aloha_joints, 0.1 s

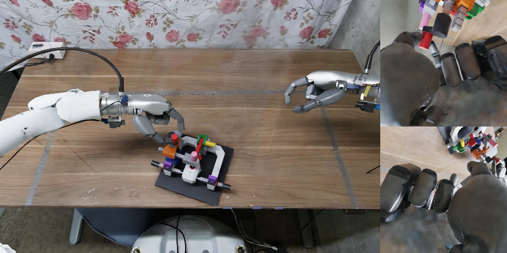R joints -42 -66 -8 -81 26 24 65, 493 -286 263, -31 66 -68, -95 -21 23, 26, tips -51 -136 238, -49 -170 238, -18 -133 140, 0 -134 138, 15 -145 126. L joints -8 56 89 -81 -15 -54 -18, 419 39 212, -49 -48 -73, 69 -72 1, 14, tips -58 152 216, -59 175 217, -27 150 121, -12 153 121, 8 162 108. Camera 32 1 866, 55 -1 -84, -1 -100 0
[-0.133, 0.983, 1.553, -1.410, -0.269, -0.944, -0.319, 0.15, -0.058, 0.152, 0.216, -0.059, 0.175, 0.217, -0.027, 0.150, 0.121, -0.012, 0.153, 0.121, 0.008, 0.162, 0.108, -0.726, -1.148, -0.148, -1.415, 0.462, 0.419, 1.129, 0.28, -0.051, -0.136, 0.238, -0.049, -0.170, 0.238, -0.018, -0.133, 0.140, 0.000, -0.134, 0.138, 0.015, -0.145, 0.126]

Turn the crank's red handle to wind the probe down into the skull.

[-0.137, 0.956, 1.551, -1.390, -0.275, -0.937, -0.323, 0.00, -0.058, 0.151, 0.216, -0.059, 0.175, 0.217, -0.027, 0.150, 0.121, -0.012, 0.153, 0.121, 0.008, 0.162, 0.108, -0.726, -1.148, -0.148, -1.415, 0.462, 0.419, 1.129, 0.30, -0.051, -0.136, 0.238, -0.049, -0.170, 0.238, -0.018, -0.133, 0.139, 0.000, -0.134, 0.138, 0.015, -0.145, 0.126]
